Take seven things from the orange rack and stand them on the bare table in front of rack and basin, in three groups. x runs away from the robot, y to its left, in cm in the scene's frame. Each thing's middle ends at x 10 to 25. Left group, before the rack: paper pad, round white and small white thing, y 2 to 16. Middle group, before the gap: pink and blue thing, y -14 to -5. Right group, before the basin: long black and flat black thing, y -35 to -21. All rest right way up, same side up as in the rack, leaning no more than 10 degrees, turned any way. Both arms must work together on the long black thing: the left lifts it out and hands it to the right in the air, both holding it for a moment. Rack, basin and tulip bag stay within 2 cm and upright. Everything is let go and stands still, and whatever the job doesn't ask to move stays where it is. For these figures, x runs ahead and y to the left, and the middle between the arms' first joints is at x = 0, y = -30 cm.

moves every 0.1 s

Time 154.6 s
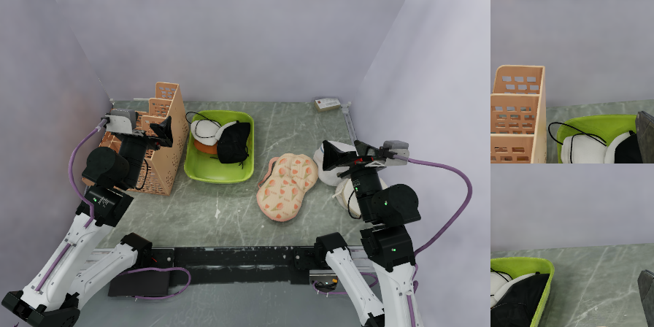C559 R567630345485479597596520519090 L443632364513479597599494485090

L494501503497500501500
L488501506495500501500
L477502512490500502500
L473497514487502502500
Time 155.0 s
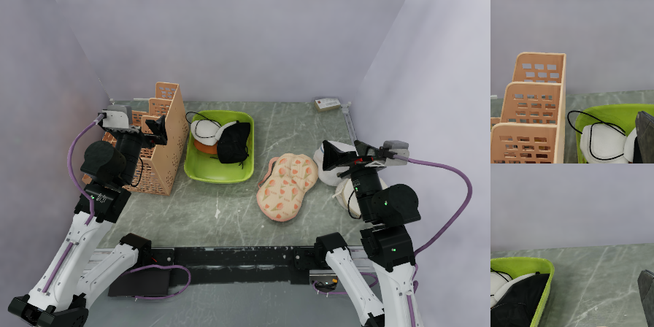C559 R567630345485479597596520519090 L436634368507486599600496492090

L471494515485505502500
L474498515483508502500
L484503511484510501500
L485505511482511501500
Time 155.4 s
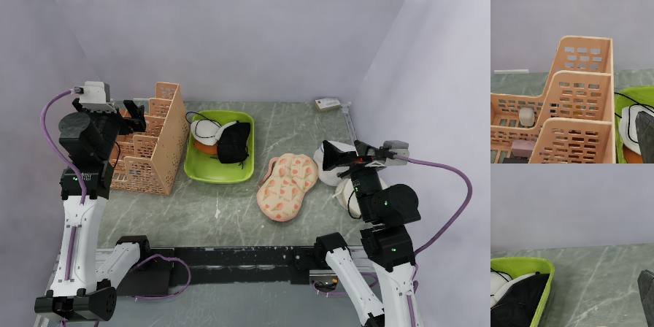C559 R567630345485479597596520519090 L423634374504503600600497496090

L484504510482510501500
L482498509485509502500
L477499510485507503500
L477504511483508504500
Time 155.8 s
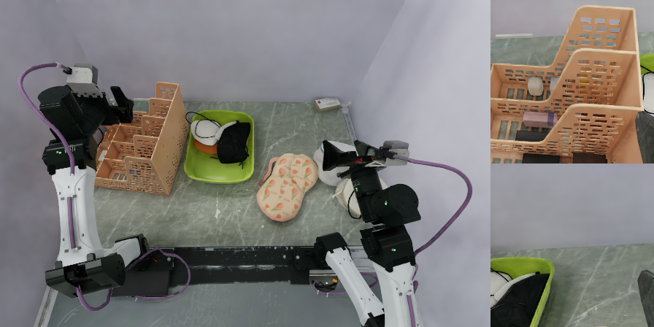C559 R567630345485479597596520519090 L413636381507522597600495494090

L478499508485507504500
L475498509485506505500
L477501507484506504500
L477500507485506504500
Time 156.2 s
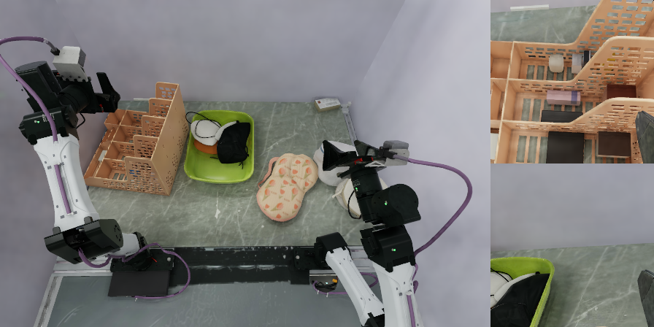C559 R567630345485479597596520519090 L402636387507538592600497493090

L486501502489505503500
L491503498490505502500
L494501496492505502500
L491495499494504502500
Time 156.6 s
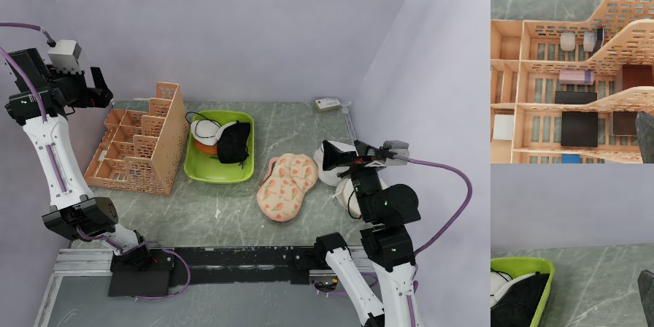C559 R567630345485479597596520519090 L397638389508548587600498492090

L491496500495504502500
L494498499495504501500
L496497498496504501500
L497496498497503501500
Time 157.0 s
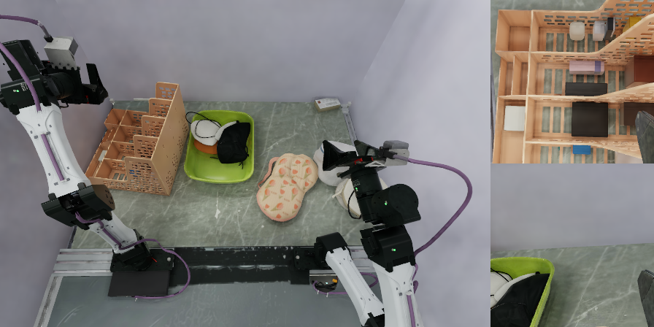C559 R567630345485479597596520519090 L393639390508554584600499492090

L497495498497503501500
L496495499497503501500
L497495498
L499497496
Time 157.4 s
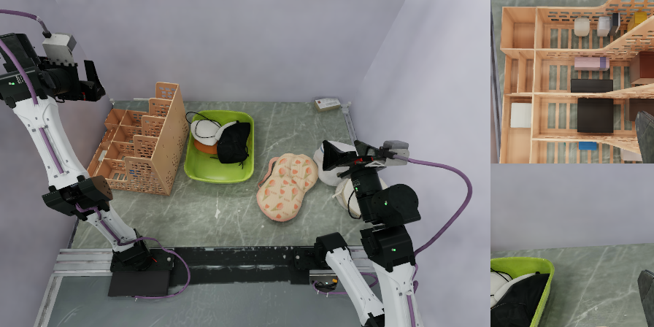C559 R567630345485479597596520519090 L391638392508557582600500491090

L502497494
L503494495
L502492496503502501500
L501492497503502501500
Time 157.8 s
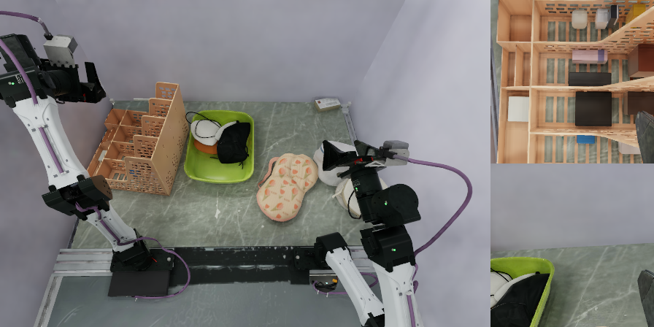C559 R567630345485479597596520519090 L391639391508558581600499490090

L502492497503501500500
L503492498503501500500
L504492498
L503493498
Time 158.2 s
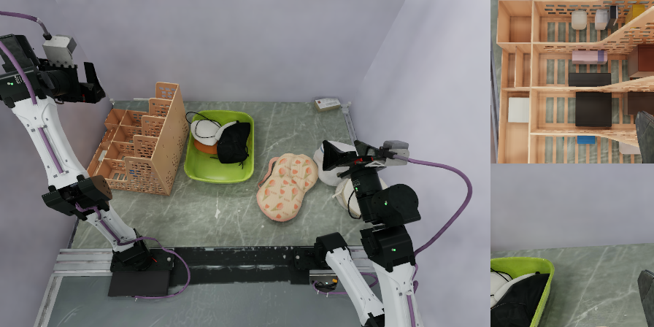C559 R567630345485479597596520519090 L391639391509557581599499489090

L502493498
L501494499
L500497500
L499500502
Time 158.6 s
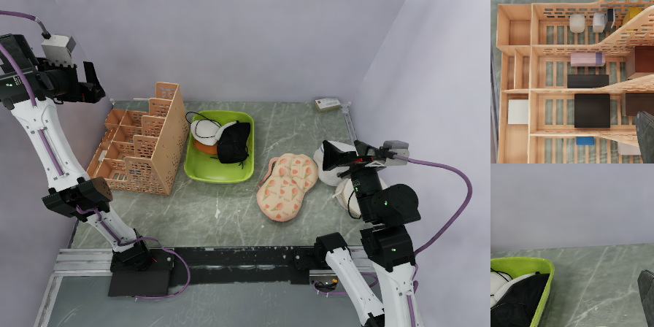C559 R567630345485479597596520519090 L392637390509556582599500489090

L499500502
L499501502
L499501502
L499501501
hold
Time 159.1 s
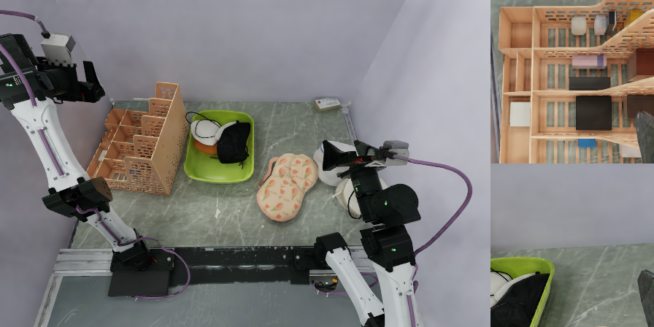C559 R567630345485479597596520519090 L392637390509555583599500489090

L499502500
L499502500
L499502500
L496510501498500500500
L493517502496499499500
L487530502494498499494
L483537503493498499494
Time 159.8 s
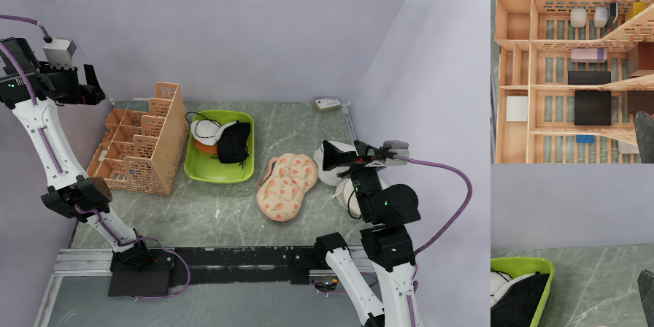C559 R567630345485479597596520519090 L390643390510559580599497490086

L486529502495498501495
L485528502496498502475
L484529502497498503475
L481535501496498503483
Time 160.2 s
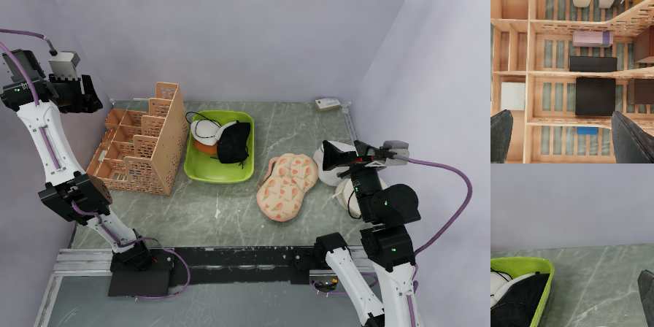C559 R567630345485479597596520519090 L387654391510564576599494492060

L479539502495497503474
L478540503496498504475
L479541503496498505482
L483528502498498505500
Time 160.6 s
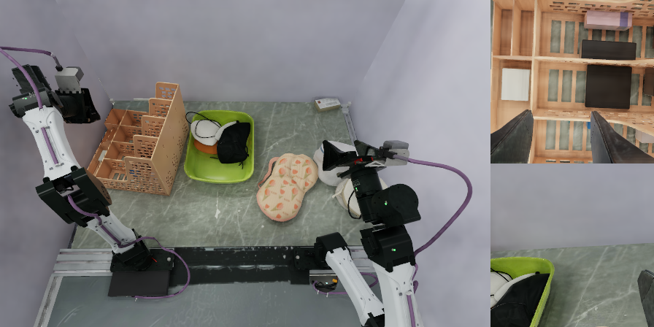C559 R567630345485479597596520519090 L382668391509569572600493494035

L483526503498499506475
L482527504499499506475
L480538503497499506483
L483531501497499505500
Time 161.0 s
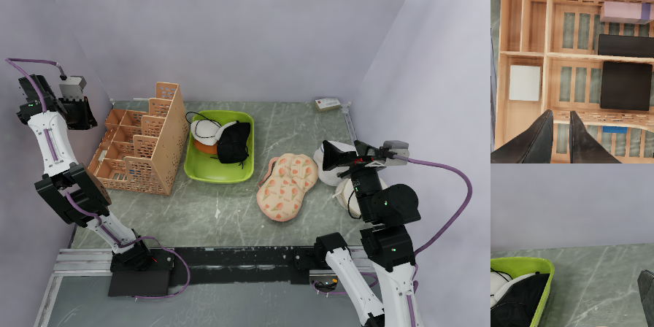C559 R567630345485479597596520519090 L379677391507571570600495495010

L481530500498500507490
L479533501498501508490
L476545499497501509500
L481534499497500507500
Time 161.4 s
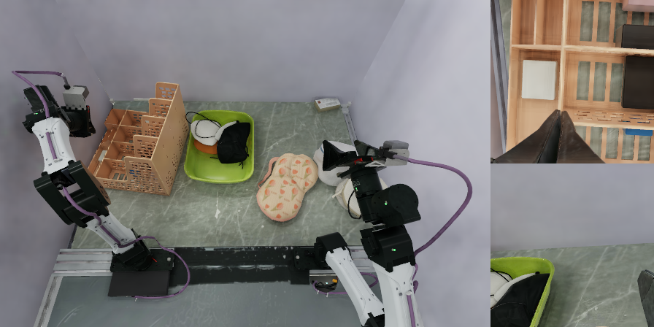C559 R567630345485479597596520519090 L374687391504572569600500494000

L482535503498500507500
L482537508498500506500
L482548509497500506500
L484553511496499503500
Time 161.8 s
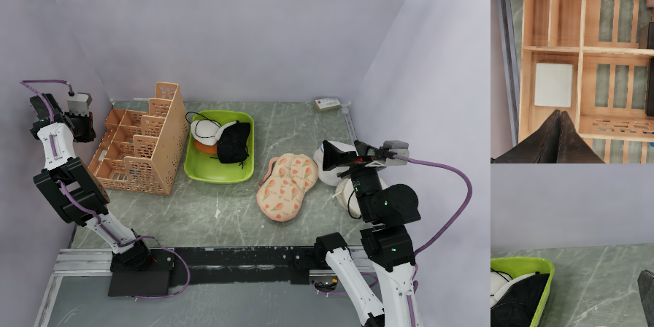C559 R567630345485479597596520519090 L371695392501572569600504494000

L487550513496499502500
L490542513497499501500
L493533512
L496529509498499500500
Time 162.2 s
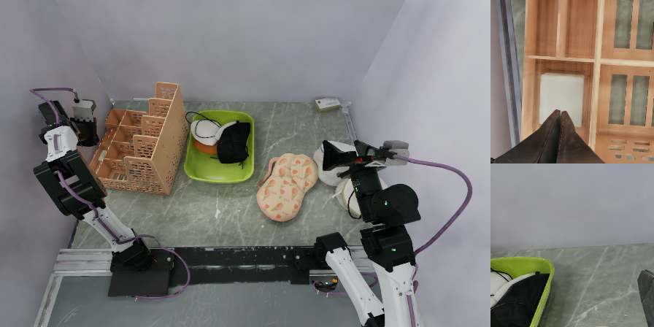C559 R567630345485479597596520519090 L368705396501572569600505494000

L498527506497498500500
L499527504497498499500
L500526503496498499500
L501525503496498498500
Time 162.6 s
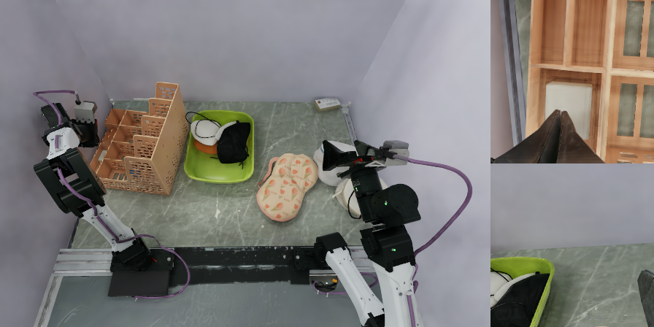C559 R567630345485479597596520519090 L367709397499572570600506495000

L502525502496498498500
L503525502496499498500
L504525501496499498500
L504522501496499498500
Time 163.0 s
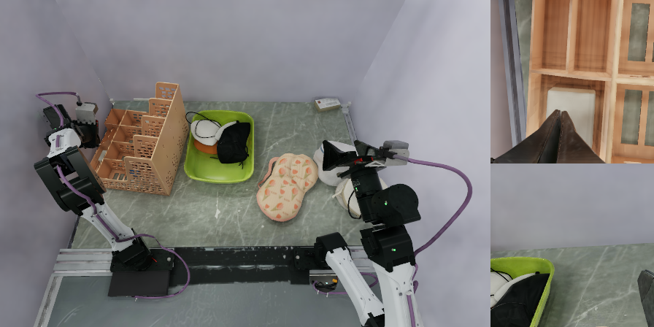C559 R567630345485479597596520519090 L366711398499572570600506495000

L504519500496499498500
L504517499496499498500
L504517498495499497500
L505517498495499497500
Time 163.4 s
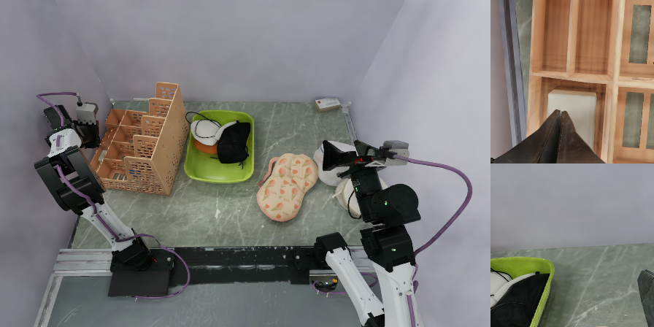C559 R567630345485479597596520519090 L366712399499571570600506495000

L505517498495499497500
L504514498496499498500
L503508498497499499500
L501504497
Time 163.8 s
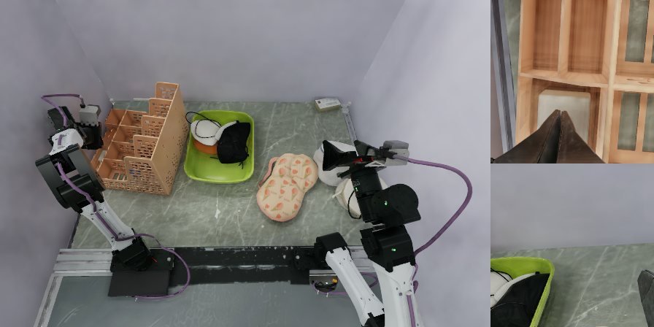C559 R567630345485479597596520519090 L367715399500573568600504495000

L501502497
L501502497
L501502498
L501501498
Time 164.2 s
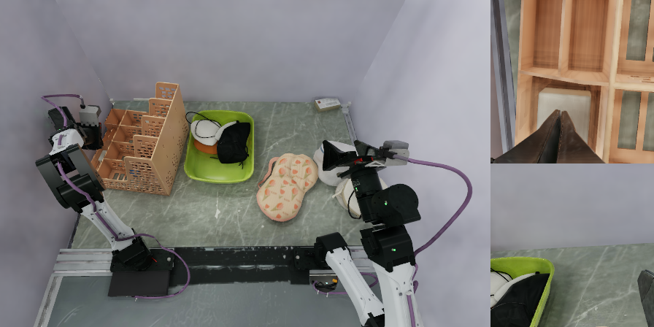C559 R567630345485479597596520519090 L367716399500574567600504496000

L501501498
hold
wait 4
L499507504
L499515508
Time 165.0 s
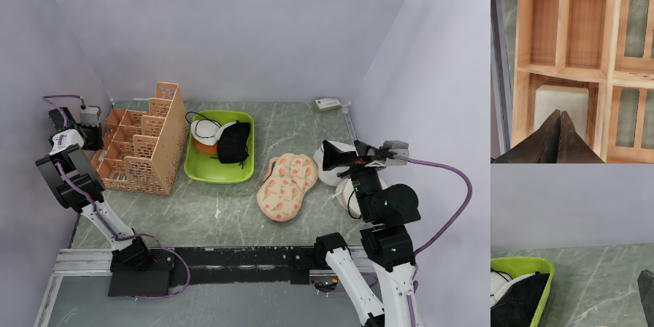C559 R567630345485479597596520519090 L367717398500575567600503496000

L498523511501500500500
L498528515502500500500
L497522514503500501500
L495513514504500502500
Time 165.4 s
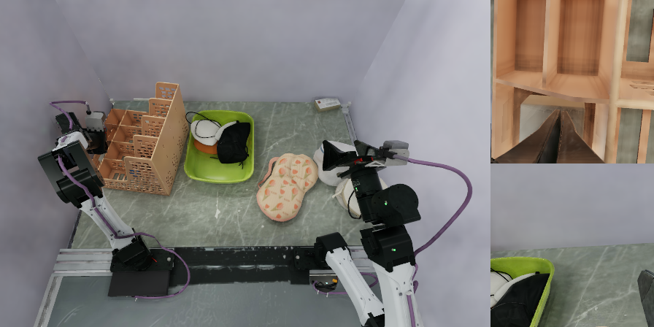C559 R567630345485479597596520519090 L368725399502576565600501496000

L494505513505500502500
L495505512505500502500
L496504510504500502500
L497502508503500501500
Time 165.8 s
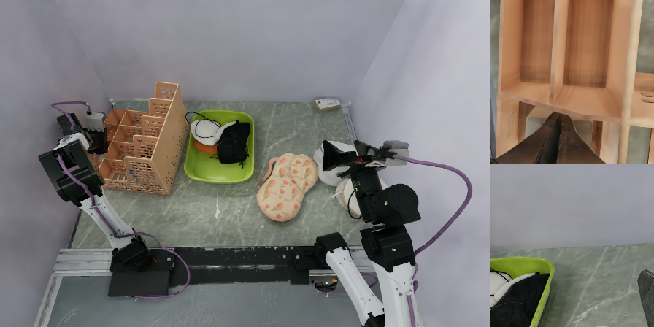C559 R567630345485479597596520519090 L367727401501575566600503496000

L498501507
L498501506
L498502505500500501500
L498504505497500501500
L498504503494500501500
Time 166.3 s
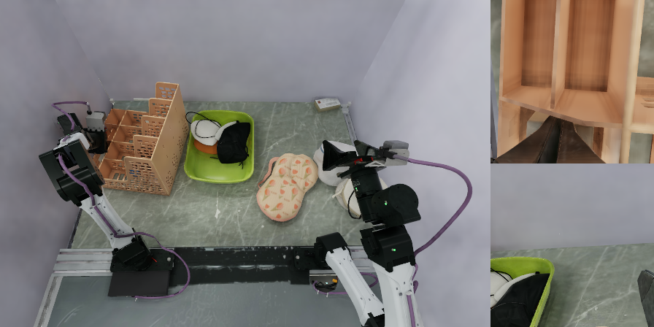C559 R567630345485480597596520519090 L367727402501575566600503496000

L498505501491500501500
L499503497489500501500
L499504496488500502500
L500505496488500502500
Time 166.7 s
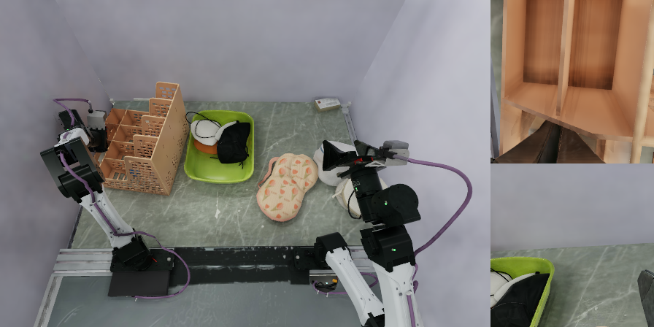C559 R567630345485480597596520519090 L366728402500579561600502497000

L501505496488501502500
L500503494491501501500
L498501492494502501500
L497499491496502501500
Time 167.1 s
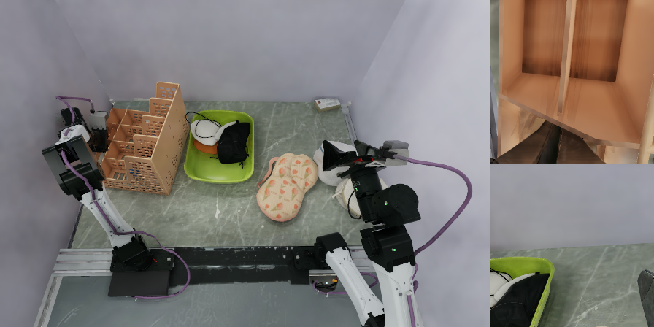C559 R567630345485480597596520519090 L366730401499584554600502498000

L494498490497502501500
L495498491498502501500
L496497493
L496497493
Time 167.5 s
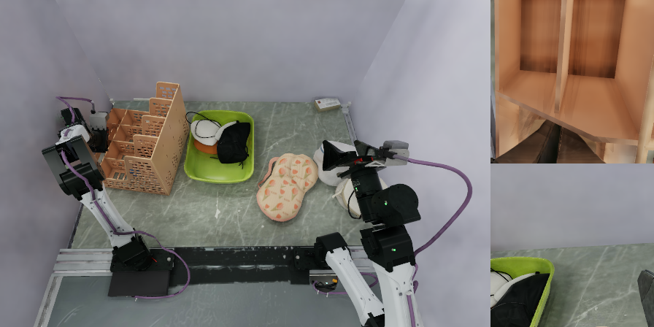C559 R567630345485480597596520519090 L366730400500585553600503496000

L496497493
L498488495
L499479496
L501461495
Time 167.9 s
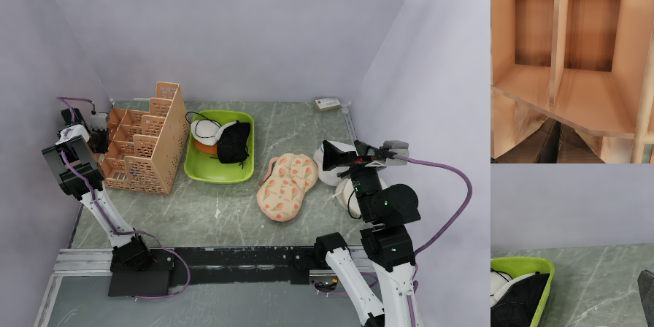C559 R567630345485480597596520519090 L367730399501586551600501496000

L501443496
L497439498501506505500
L494440497501512508500
L492450497499517511500
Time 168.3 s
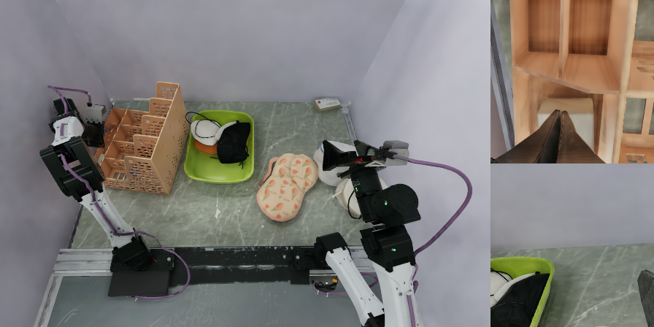C559 R567630345485480597596520519090 L366719400501586550599504491000

L493462493497521512500
L495470491495522512514
L496476491494524512509
L497482492493524512516
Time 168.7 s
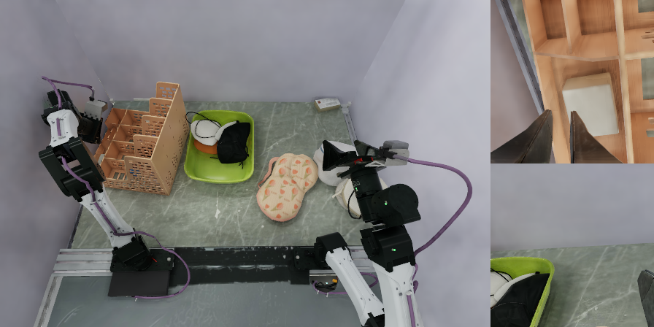C559 R567630345485480597596520519090 L364711398502588547595513471011

L498488493492525511507
L499496493490525510515
L499500493489525509510
L500499493489526508516
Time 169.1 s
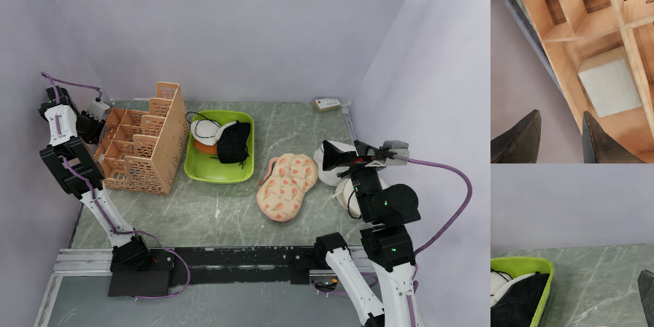C559 R567630345485480597596520519090 L363710397504592539585517451027

L499497492490526508510
L499496492490527507515
L499496491490527507509
L500497491490527506515
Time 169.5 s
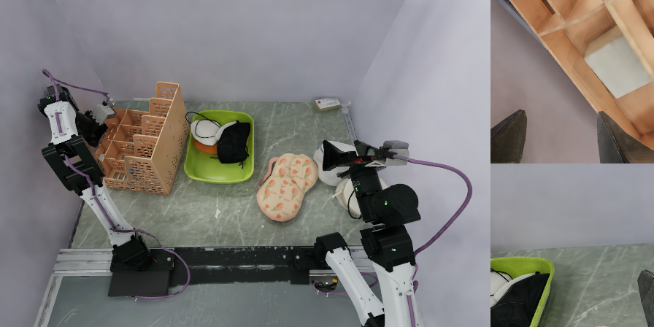C559 R567630345485480597596520519090 L362710397506595531573518434043

L502498490489527505510
L504498489489527504515
L505498490488527503509
L507499488488527503506
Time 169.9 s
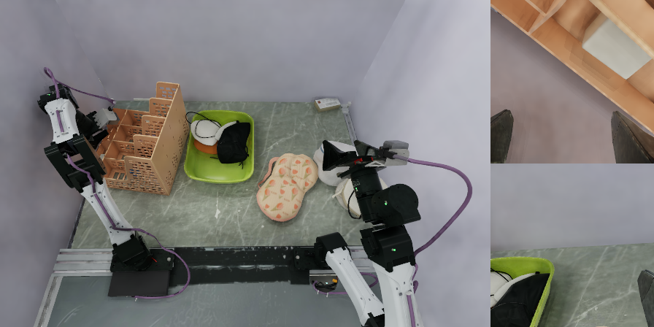C559 R567630345485480597596520519090 L361711396508597521552514416060

L508499487488527502500
L510499485487527501500
L509498485488527501500
L509497485488527500500
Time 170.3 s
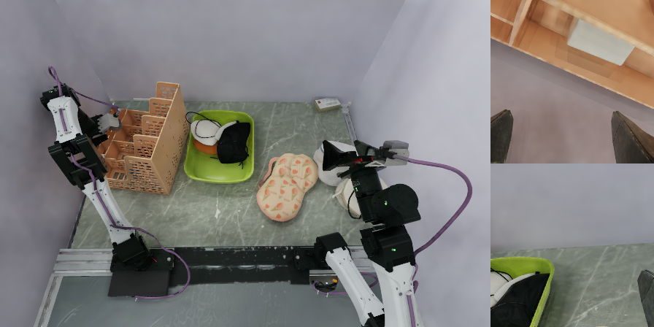C559 R567630345485480597596520519090 L362712394509599511534508406060

L510498483487527500500
L510496484487526499500
L511496483487525499500
L510495485489519499500
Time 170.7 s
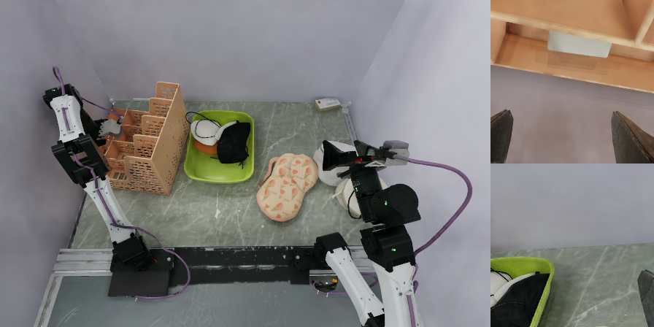C559 R567630345485480597596520519090 L364712392510600499510498401060

L508495487492513499500
L506495489493508498500
L505495490494505498500
L505495491495503498500
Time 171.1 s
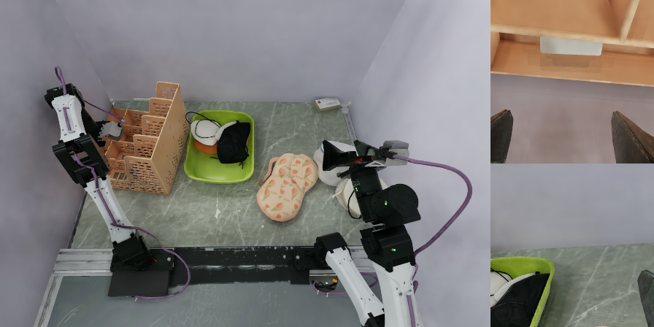C559 R567630345485480597596520519090 L364712391509599496503496400060

L505495492495502498500
L505495493496501498500
L504495493496501498500
L504495493496500498500
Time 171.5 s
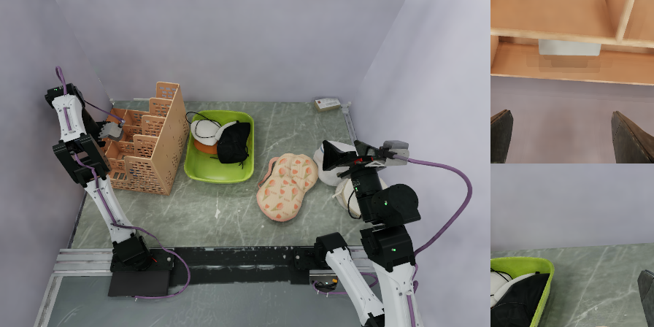C559 R567630345485480597596520519090 L364712391509599495501495400060

L504495492496500498500
L504496492496499498500
L504496492496499498500
L504496492496499498500
L504496492496499498500
L504496492496499498500
L504496492496499498500
L504496492496499497500
L504497492496499497500
L504497492496500497500
L504512491496499497500
L504526491495499496500
L504527492495499496500
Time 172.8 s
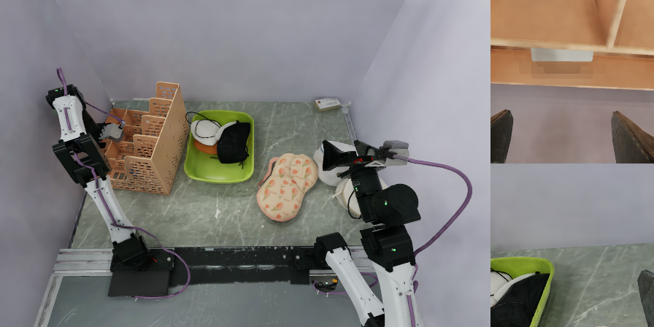C559 R567630345485480597596520519090 L365713390510599493500493400060

L501533498497499496500
L497533506
L496538507501500498500
L495538511503500499500
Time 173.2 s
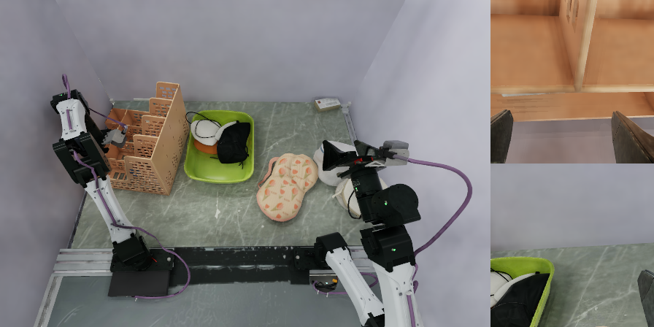C559 R567630345485480597596520519090 L368719384515598484500484401060

L490534518506499500500
L487534522508499501500
L485531524509499502500
L485534525509499502500
L484537525509499502500
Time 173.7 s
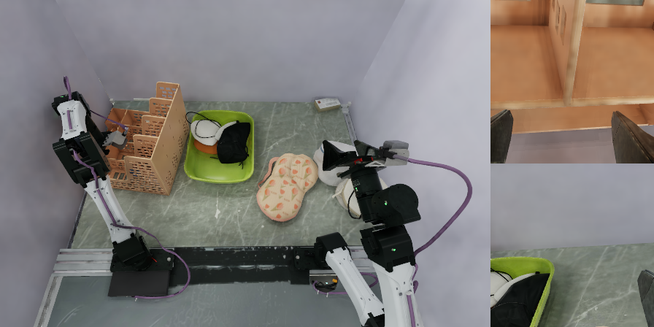C559 R567630345485480597596520519090 L368720383516597482500482402060

L484539525509499502500
L483539526510499502500
L481538527511500503500
L480537529511500503500
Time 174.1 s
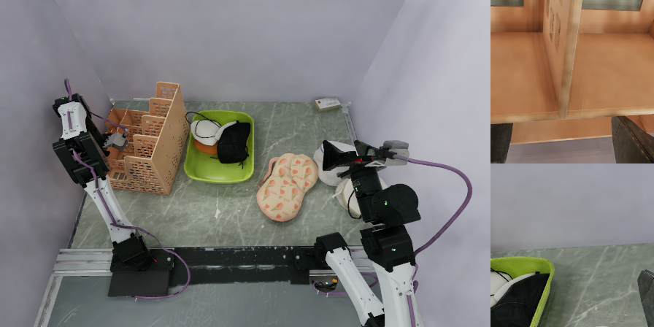C559 R567630345485480597596520519090 L368723382517597480500480402060

L480537529512500503500
L481535530512500503500
L482532530512500504500
L483531530512500504500
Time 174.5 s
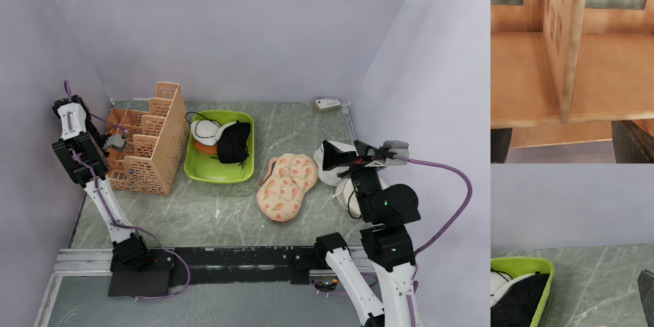C559 R567630345485480597596520519090 L367724382517597481500480402060

L483531530511500503500
L484531529511500503500
L484528528511500504500
L485519528512500504500
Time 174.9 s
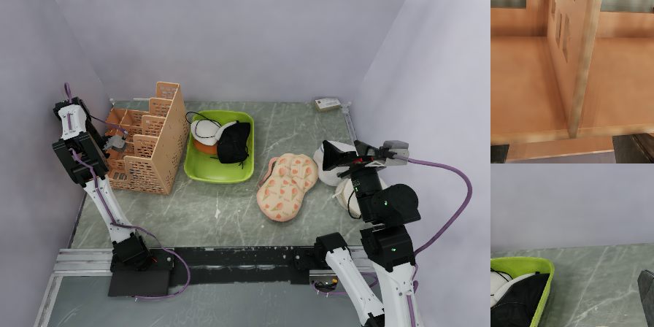C559 R567630345485480597596520519090 L367727383519596480500480402060

L486519528512500505500
L486519528512500505500
L486519528512500505500
L486518528511500505500
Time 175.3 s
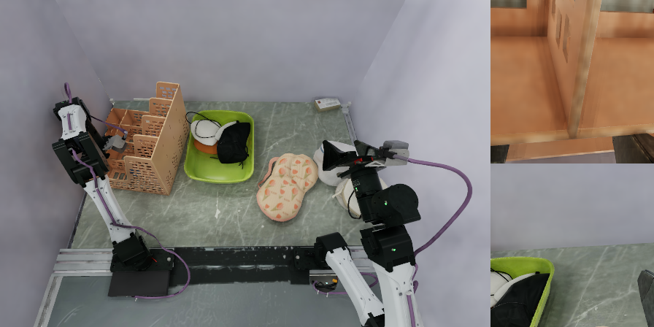C559 R567630345485480597596520519090 L367727383518596481500480402060

L486518528511500505500
L486519528511500505500
L486518528511500505500
L486518528511500505500
L486518528511500505500
L500500500500500500500
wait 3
L498494505504500502500
L496488510507500503500
L495483514509500504500
L494479519510500505500
L493474525513500506500
L492469529514500507500
